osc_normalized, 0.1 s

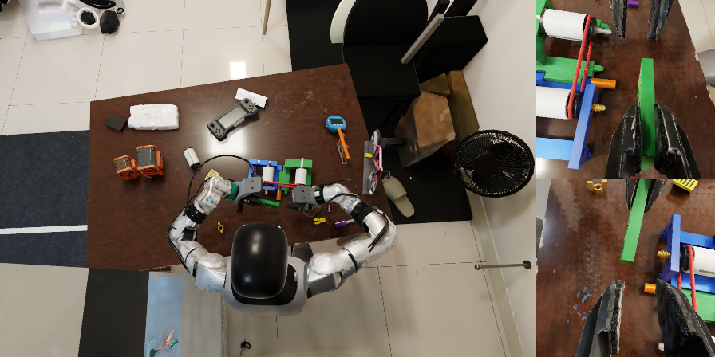R 241 -68 107, -1 85 -53, 100 4 5, 26. L 235 28 115, -11 -76 -64, -99 8 7, 12. Camera 1 -12 1078, 31 2 -95, 1 -100 -1

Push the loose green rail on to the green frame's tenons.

[-0.017, 0.011, 0.000, 0.031, 0.050, -0.036, 0.35, 0.000, 0.000, 0.000, 0.000, 0.000, 0.000, 1.00]
